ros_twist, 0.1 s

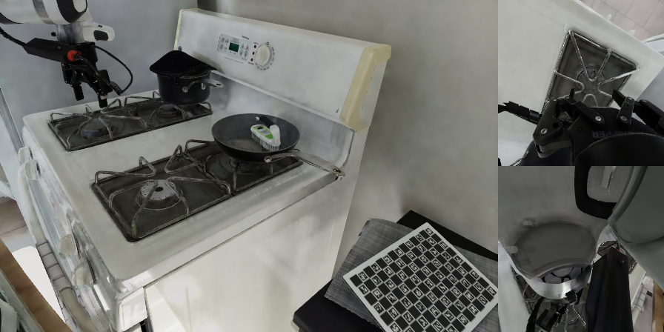R 434 404 71, 1 4 -100, -22 97 3, 88. Camera 62 -462 403, 66 53 -53, 64 -77 4

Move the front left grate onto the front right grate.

twist: {linear: {x: 0.000, y: -0.002, z: -0.010}, angular: {x: -0.02, y: -0.02, z: 0.00}}
gripper: {position: 0.088}
